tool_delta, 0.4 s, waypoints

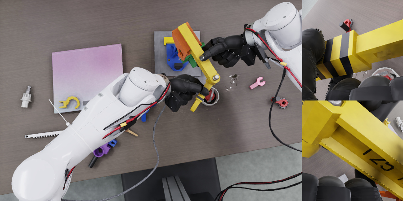R 148 901 178, -96 -2 -28, 2 -100 0, 48, tips -1 -111 200, 6 -175 197, -3 -123 118, 10 -123 107, 23 -120 99. L 160 939 100, 100 -3 -6, 3 100 0, 23, tips -19 123 196, -19 156 194, -27 122 116, -12 121 111, 6 120 104. Camera 1167, 0 100 8, 100 0 0

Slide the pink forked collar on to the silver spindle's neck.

R491500479501501500503l500500500 L500500500501500501477t499500500i499501501m500500500
